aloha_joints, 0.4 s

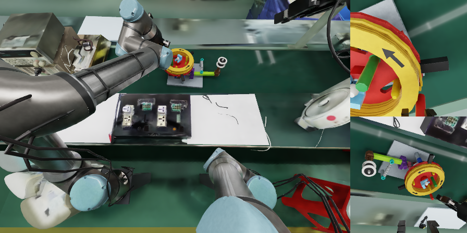R joints 51 -113 90 -78 -50 -55, 451 -282 532, 53 40 -75, -40 89 20, 26. L joints 63 -66 92 -147 -93 -1, 720 69 213, 44 -29 -85, 47 88 -6, 20. Camera 76 1 753, 38 0 -93, 1 -100 0
[1.097, -1.156, 1.599, -2.564, -1.630, -0.017, 0.23, 0.885, -1.973, 1.563, -1.364, -0.868, -0.962, 0.30]

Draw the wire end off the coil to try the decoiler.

[1.048, -1.160, 1.570, -2.528, -1.483, -0.154, 0.24, 0.885, -1.973, 1.563, -1.364, -0.868, -0.962, 0.30]
